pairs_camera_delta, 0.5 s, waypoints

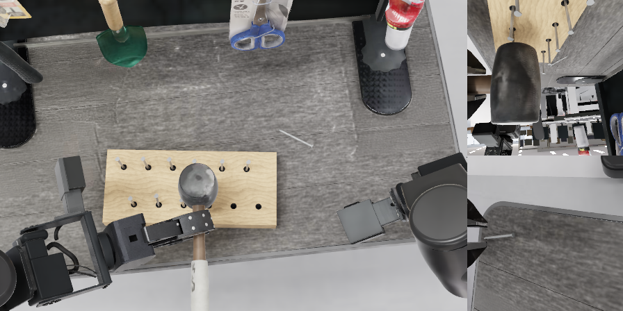R 300 66 1085, 32 13 94, -30 -92 23, 19. L -47 92 1024, 90 -22 38, 31 -29 -90, 21. Camera 1112, 0 -30 -96

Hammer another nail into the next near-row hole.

R: position x=+4 y=-5 z=+10 rotation rx=-0.4 ry=+6.8 rz=-6.2 grip=+1 | L: position x=-4 y=+18 z=+16 rotation rx=-1.6 ry=-2.0 rz=+1.1 grip=-21
